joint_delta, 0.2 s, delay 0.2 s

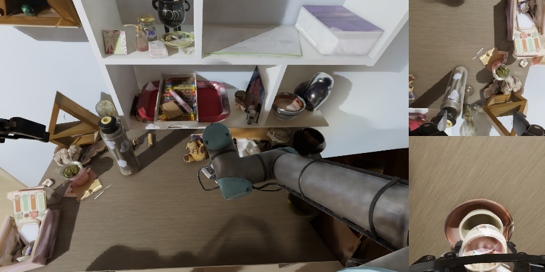R joints 103 -80 123 -142 -108 67, 469 -146 88, 20 -28 -94, 82 58 0, 60. L joints 73 -126 112 -102 -82 -15, 374 369 423, 45 0 -89, 0 100 1, 87. Camera 81 -3 765, 64 -5 -76, -5 -100 3

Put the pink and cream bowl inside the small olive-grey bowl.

R500525515460500500467 L500500500500500500501
